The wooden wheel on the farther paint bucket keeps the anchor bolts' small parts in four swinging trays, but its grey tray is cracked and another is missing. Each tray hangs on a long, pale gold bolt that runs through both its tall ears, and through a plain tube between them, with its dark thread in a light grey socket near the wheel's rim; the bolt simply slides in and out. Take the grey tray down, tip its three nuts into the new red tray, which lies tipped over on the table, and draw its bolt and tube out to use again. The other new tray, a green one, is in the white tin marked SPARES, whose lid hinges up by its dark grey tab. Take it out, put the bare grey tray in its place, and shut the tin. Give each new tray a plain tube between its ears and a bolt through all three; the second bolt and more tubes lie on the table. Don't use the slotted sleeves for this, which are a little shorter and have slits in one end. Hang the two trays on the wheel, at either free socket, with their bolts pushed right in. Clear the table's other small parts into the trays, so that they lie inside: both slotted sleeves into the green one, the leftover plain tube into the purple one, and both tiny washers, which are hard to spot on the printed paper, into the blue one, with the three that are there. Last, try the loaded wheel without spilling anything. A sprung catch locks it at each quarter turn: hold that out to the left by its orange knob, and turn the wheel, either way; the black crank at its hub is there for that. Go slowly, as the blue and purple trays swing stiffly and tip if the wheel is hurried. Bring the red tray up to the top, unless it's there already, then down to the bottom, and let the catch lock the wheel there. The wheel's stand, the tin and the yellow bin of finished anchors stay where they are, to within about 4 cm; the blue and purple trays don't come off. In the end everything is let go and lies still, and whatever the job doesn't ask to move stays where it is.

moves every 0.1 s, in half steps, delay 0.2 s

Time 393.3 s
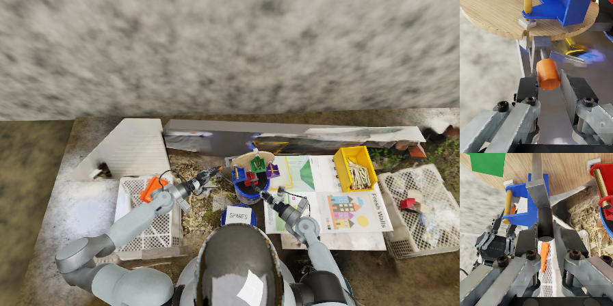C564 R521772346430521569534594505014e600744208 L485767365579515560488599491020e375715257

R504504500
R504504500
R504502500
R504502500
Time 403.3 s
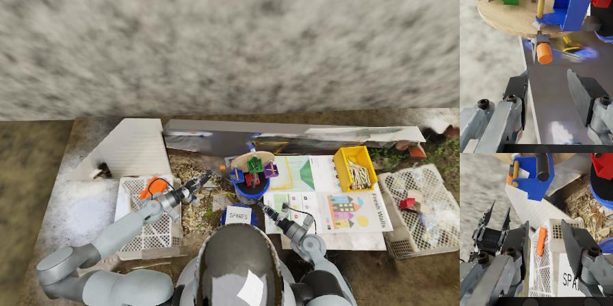C564 R524772328430522568534594504029e604733193 L475765355578514560489599491035e369706249

hold
hold
hold
hold
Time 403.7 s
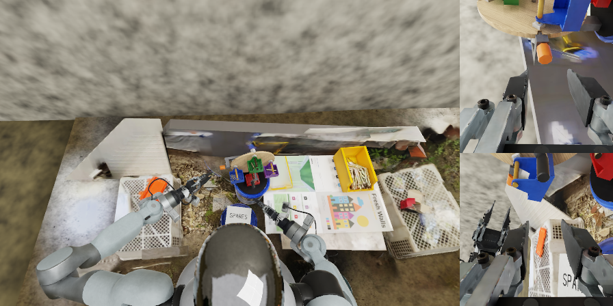C564 R524772328431522568534594505029e604733193 L475765355578514560489599491035e369706249

hold
hold
hold
hold
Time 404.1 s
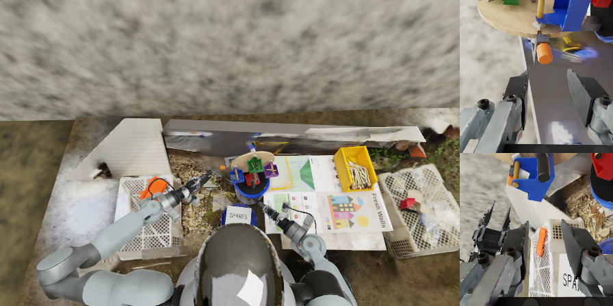C564 R524772328431522568534594505029e604733193 L475765355578514560489599491035e369706249

done
